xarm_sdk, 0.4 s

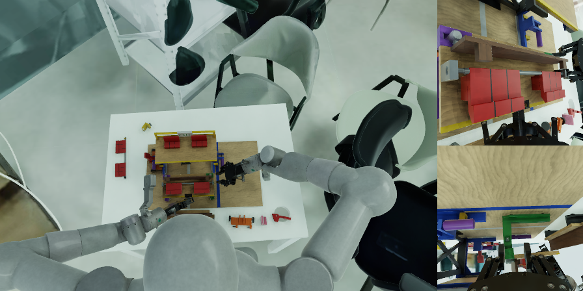R 404 -65 79, -1 70 -71, -100 -1 0, 28. L 325 67 73, 48 -63 -62, -7 -72 69, 0. Camera 18 -35 1278, 40 -2 -92, -7 -100 -1
right.set_servo_cartesian([404.0, -64.9, 79.5, 179.6, 44.6, -89.9])
right.set_gripper_position(331)
left.set_servo_cartesian([324.8, 67.0, 73.1, 131.8, -22.8, 18.2])
left.set_gripper_position(0)

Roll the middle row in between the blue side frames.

right.set_servo_cartesian([404.1, -64.9, 79.6, 179.6, 44.6, -89.8])
right.set_gripper_position(337)
left.set_servo_cartesian([351.4, 65.9, 74.8, 131.6, -23.1, 18.2])
